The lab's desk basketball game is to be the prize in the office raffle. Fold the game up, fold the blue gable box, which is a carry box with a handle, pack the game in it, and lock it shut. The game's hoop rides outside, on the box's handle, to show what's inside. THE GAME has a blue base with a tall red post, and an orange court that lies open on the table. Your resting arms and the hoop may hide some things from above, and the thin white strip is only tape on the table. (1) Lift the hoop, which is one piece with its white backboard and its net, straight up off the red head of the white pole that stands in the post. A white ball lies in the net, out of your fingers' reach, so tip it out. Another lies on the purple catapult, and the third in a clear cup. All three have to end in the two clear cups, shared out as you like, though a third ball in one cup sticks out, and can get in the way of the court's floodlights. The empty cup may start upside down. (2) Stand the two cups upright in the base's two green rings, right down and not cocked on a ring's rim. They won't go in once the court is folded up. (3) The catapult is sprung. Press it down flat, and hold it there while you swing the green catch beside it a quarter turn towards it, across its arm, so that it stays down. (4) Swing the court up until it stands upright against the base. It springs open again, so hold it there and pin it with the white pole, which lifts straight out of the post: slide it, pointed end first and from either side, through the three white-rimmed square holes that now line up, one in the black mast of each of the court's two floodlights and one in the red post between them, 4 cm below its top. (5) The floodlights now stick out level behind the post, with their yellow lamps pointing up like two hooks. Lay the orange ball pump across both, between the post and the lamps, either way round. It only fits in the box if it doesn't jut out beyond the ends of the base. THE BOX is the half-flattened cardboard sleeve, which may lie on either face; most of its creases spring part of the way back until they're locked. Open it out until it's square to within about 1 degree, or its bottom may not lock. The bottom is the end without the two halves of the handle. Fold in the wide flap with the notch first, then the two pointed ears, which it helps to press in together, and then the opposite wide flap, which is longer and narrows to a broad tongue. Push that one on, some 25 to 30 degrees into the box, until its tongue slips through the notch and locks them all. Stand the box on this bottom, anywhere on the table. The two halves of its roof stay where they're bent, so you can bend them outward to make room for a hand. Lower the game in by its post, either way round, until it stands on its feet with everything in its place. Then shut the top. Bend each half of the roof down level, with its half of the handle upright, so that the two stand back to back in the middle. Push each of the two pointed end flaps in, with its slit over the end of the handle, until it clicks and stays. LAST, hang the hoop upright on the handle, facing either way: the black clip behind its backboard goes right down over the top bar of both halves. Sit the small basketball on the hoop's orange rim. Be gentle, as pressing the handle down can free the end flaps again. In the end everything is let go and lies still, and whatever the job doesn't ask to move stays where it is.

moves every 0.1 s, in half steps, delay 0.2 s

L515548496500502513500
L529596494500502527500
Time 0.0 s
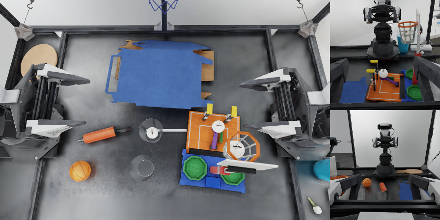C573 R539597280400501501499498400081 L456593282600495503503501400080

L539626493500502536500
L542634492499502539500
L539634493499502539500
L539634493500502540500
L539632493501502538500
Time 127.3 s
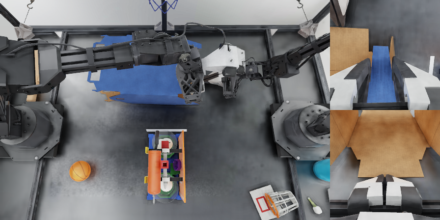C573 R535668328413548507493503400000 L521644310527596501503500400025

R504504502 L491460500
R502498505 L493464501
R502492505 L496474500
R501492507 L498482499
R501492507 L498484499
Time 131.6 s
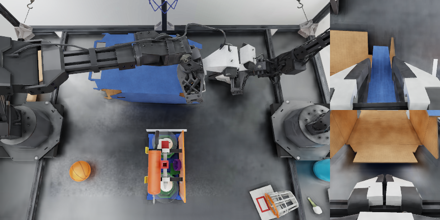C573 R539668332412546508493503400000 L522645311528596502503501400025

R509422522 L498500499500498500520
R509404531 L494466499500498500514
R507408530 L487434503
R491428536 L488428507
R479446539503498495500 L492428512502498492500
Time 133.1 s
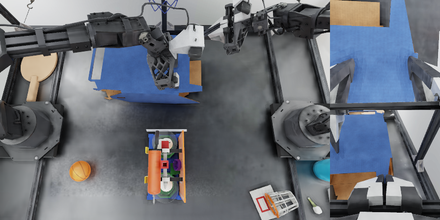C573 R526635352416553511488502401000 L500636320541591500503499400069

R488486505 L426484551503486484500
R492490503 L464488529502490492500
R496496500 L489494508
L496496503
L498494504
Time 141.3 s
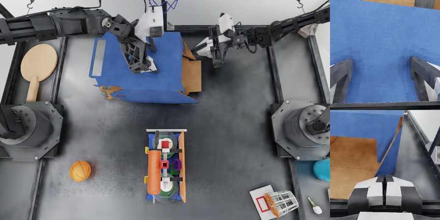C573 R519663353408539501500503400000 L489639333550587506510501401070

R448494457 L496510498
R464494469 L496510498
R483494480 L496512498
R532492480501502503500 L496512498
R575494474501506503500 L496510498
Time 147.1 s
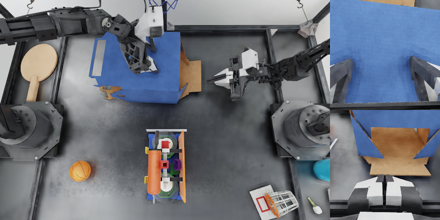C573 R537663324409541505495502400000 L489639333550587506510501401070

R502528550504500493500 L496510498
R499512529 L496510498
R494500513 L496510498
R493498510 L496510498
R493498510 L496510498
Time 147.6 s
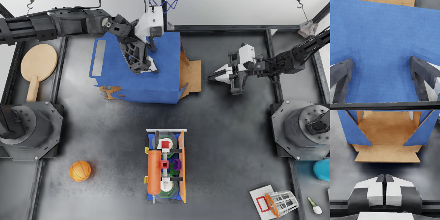C573 R538669331411545504496502400000 L489639333550587506510501401070

R493498510 L496512498
R495498506 L496510498
R498498504 L496512498
R496498503 L496510498
L496510498
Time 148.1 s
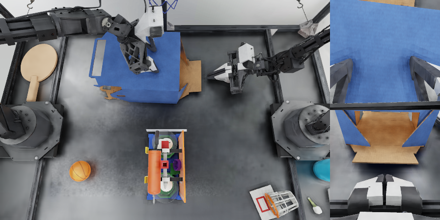C573 R537668332411545505496503400000 L489639333550587506510501401070

L496510498
L496510498
L496510498
R480506499 L496510498
R462512499 L496512498
R454510498501498503500 L496510498
R455504500 L496510498
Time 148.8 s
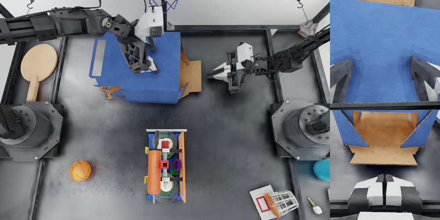C573 R534669333411545505495503400000 L489639333550587506510501401070

R471498504500500504500 L496510498
R483496503 L496510498
R487488503500502504500 L496510498
R486476502 L496510498
R482470500501500507500 L496510498
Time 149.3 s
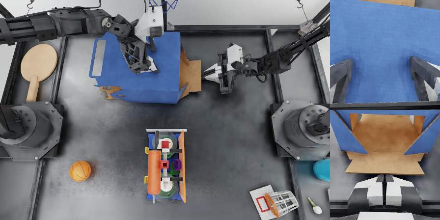C573 R528670333410543505495502400000 L489639333550587506510501401070

R481466502503498508500 L496510498
R483468503503498508500 L496510498
R483468503503500508500 L496510498
R481472502503500508500 L496510498
R483474503504500506500 L496510498
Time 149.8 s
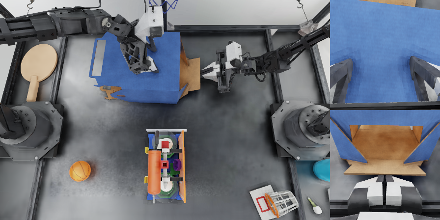C573 R526666333409541505495502400000 L489639333550587506510501401070

R479472501504498506500 L496510498
R477468502503498508500 L496510498
R478468500505496509500 L496510498
R479470497505496507500 L497512496
R480472495505496507500 L498512495
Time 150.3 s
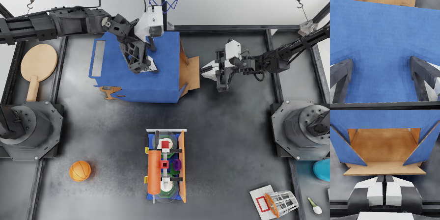C573 R525665334409540506493500400000 L489639333550587506510501401070

R480472495505496507500 L498512495
R481472493505494507500 L498512495
R481472493505494507500 L498512495
R487480494504496506500 L498510495
R498494499 L498510495
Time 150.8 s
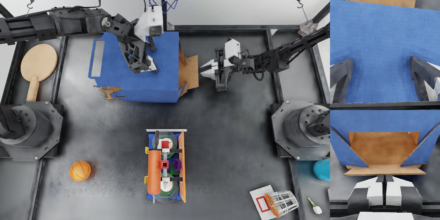C573 R523662333408538505495502400000 L489639333550587506510501401070

R505502504 L498510495
R506504505 L498510495
R506504505 L498510495
R506504505 L498512495
R506504505 L498510495
R505504504 L498510495
R505502504 L498510495
R503502504 L498510495
L498510495
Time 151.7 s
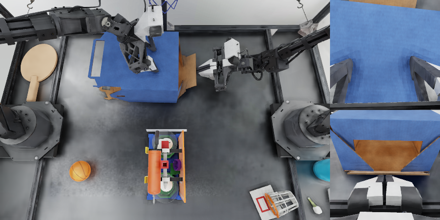C573 R522661333407537505496503400000 L489639333550587506510501401070

R501504498 L498512495
L498510495
L498510495
L498512495
L498510495
L498510495
L498510495
L498510495
L498510495
L498510495
L498510495
R492496503502498501500 L498514495
R485490508500496504500 L498514495
R471484508501496507500 L498514495
R461476507502498510500 L498514495
R449472504501498512500 L498514495
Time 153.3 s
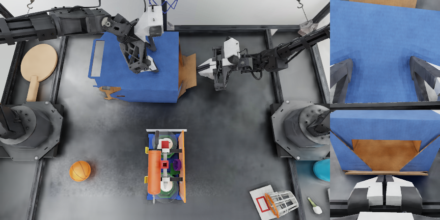C573 R521661334407536504496502400000 L489639333550587506510501401070

R441472498501498516500 L498514495
R442478496500498513500 L498514495
R443480494501498512500 L498514495
R450486493501496507500 L498514495
R454490493502496505500 L498514495
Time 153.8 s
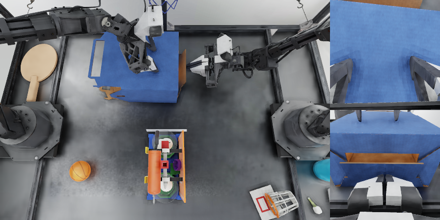C573 R512658335404529505495502400000 L489639333550587506510501401070

R459496493 L498514495
R459496493 L498514495
R461498492 L498514495
R461498492 L498514495
R470496492 L498514495
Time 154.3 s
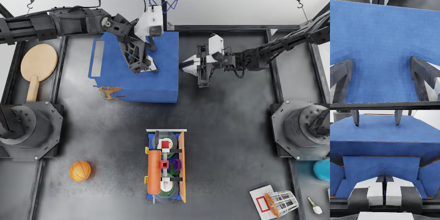C573 R506658336404527505496503400000 L489639334550587506510501401070

R479494492 L498514495
R484492492 L498514495
R485492490 L499514493
R504490491500498500500 L498514495
R527488491 L498514495
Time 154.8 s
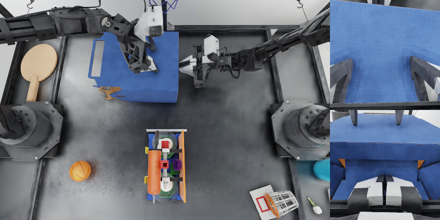C573 R503659336404528505496503400000 L489639334550587506510501401070

R546486492500498496500 L498514495
R563484495 L498514495
R585476504 L498514495
R599468506501502498500 L498514495
R609464505 L499516493
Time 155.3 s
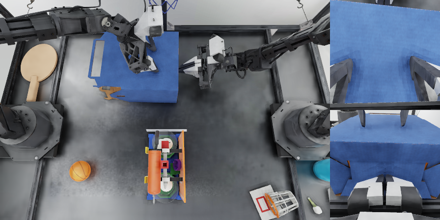C573 R511656333404529502498503400000 L489639334550587506510501401070

R614464505 L498514495
R578478500 L498514495
R543492499 L498514495
R517502493 L498514495
R513504495 L498514495
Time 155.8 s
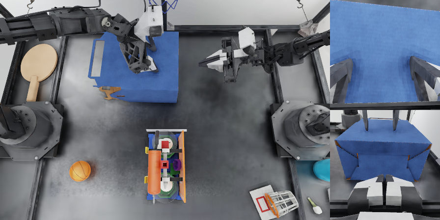C573 R527650334404529503498504400000 L489639334550587506510501401070

R513502497 L498514495
R513502497 L498514495
R511502501 L498514495
R507500504 L498514495
L499514493
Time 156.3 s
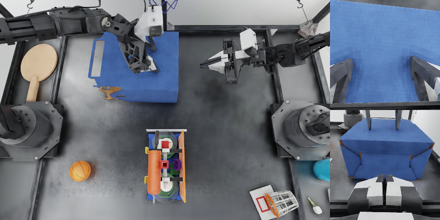C573 R528650333405530503498503400000 L489639334550587506510501401070

L498514495
L498514495
L498514495
L498514495
R503484488525502490500 L498492495
R509466478549504482500 L496470494497502501500
R508454466565502476500 L489464490495498502500
R507452459568500475500 L485456490494494499500
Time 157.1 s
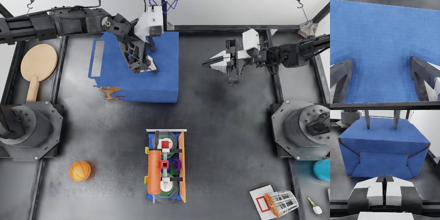C573 R530647333406533510496516401000 L488639333548588505509501400070

R510450456568500475500 L450446475481484497500
R512448457567498473500 L417444461468474498500
R514444453563496471500 L396452458457464497492
R515440452563494471500 L394462461453460495492
R518434444560490469500 L396472467452460490491
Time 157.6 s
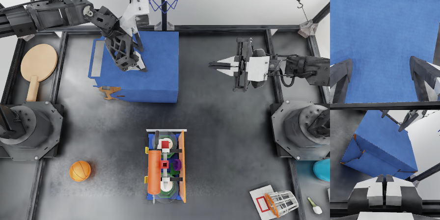C573 R533633323414540531508570429000 L473631328547588495526480405066

R518430440552486467500 L396478471453458488495
R515434456541490471500 L400482477454458484491
R506442461528484474500 L439488483470474489493
R509430455524478469500 L443492485470476488500
R512412435516466459500 L435496483469472482494
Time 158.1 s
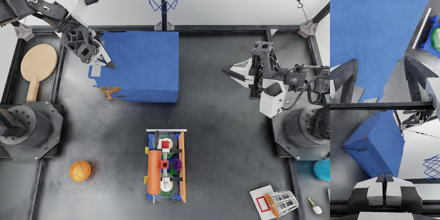C573 R538622313419545539528587459000 L453627326556581485548454425054

R512400417509458451500 L418496491466462479494
R513402419502450450500 L416500499464456473493
R514406427501446452500 L420502499464454469500
R512414435498444454500 L430510506466450465500
R510422438493442454500 L440514513468444462500
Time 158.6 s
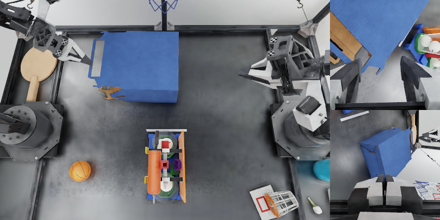C573 R544602299429568520566574486000 L435627326572568485555431453045

R503448462494462472500 L463522515472446462500
R497476483495482487500 L482526518476450462500
R491492496497494496500 L507544530481448462500
R489494499 L524562545481444462500
R488496501 L520546532486462475500
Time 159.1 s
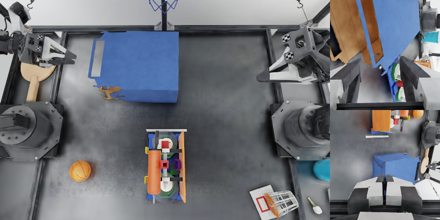C573 R547593292440580502580560503000 L426633331589545509546412488045

R488496501 L513524509488482488500
R493498501 L509506495495496493500
R496498500 L509504491
L510502489
L508502488
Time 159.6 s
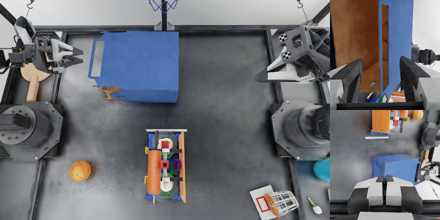C573 R546592292440580501580560503000 L428639336590537523538407500045

L507500490
L504500493
hold
hold
hold
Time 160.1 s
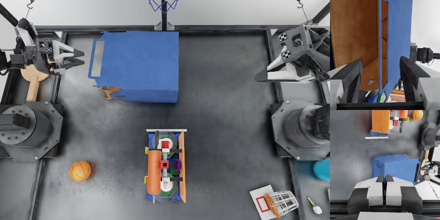C573 R546592292440580501580560503000 L429639335591536522536407501045

hold
L517508506
L535516510501500503500
L539518508
L530512511
L518506513
L512502512
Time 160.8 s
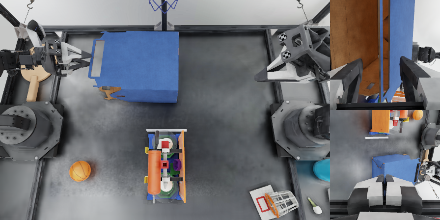C573 R546592292440580501580560503000 L435642335591536521537407501045

L510500512
L508500511
L505498512502500501460
L502498510502500501460
L501496507502500501470
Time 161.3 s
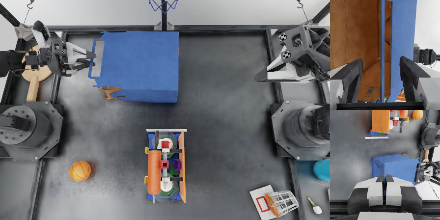C573 R546592292440580501580560503000 L437643336591537521537407501021

L501496507502500501489
L501496507
L499496506
L499496506
L506470505502500519496
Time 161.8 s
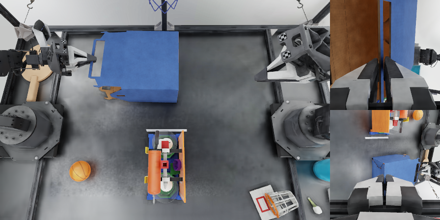C573 R546592292440580501580560503000 L437643336591537521538407501005

L513444504501500534496
L521430502507502550496
L523426503508504555496
L531428504513506560496
L537430507514506563496
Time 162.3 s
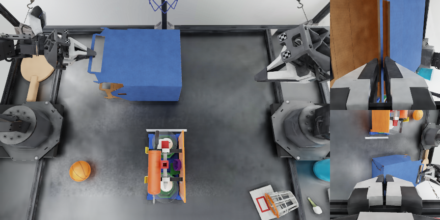C573 R546592292440580501580560503000 L440633336578559519560420505005

L544432506515506556496
L547430505515506552497
L538432496513506542497
L531430486510504534500
L517434470509502522500
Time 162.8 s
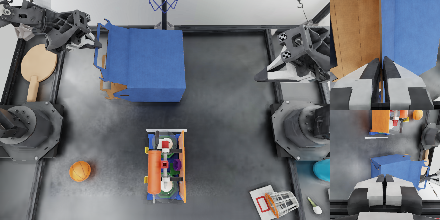C573 R546592292440580501580560503000 L450618334549585519586449502002

L507436459508502515500
L499440448507500508498
L496438445507500504498
L494444439506500501498
L495448437505500498499
